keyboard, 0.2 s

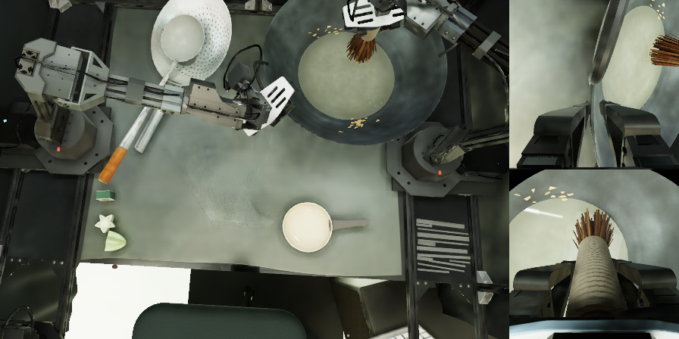R 275 793 511, 12 96 25, 98 -16 14, 34. L 87 867 347, 51 77 38, 61 -64 47, 10. Camera 1012, 1 98 22, 100 -1 0

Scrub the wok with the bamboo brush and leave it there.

R> a26 w1 q1 j7 x34 L> x10
